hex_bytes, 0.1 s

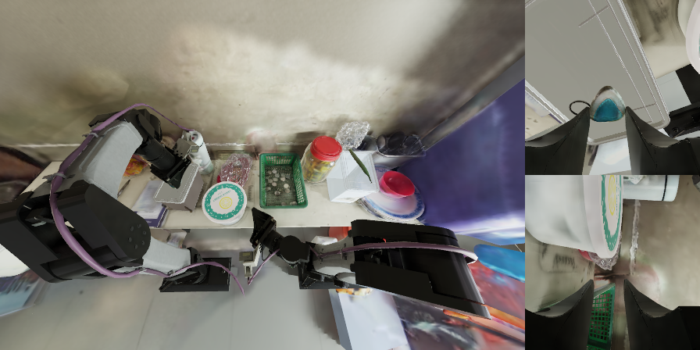R -26 517 170, -79 16 59, -8 -98 15, 29. L -315 461 268, 6 99 12, 84 2 -54, 34. Camera 626, 1 84 55, 100 -1 0

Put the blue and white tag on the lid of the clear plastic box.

8177F081380682A7D9ACE800800800800800800C38
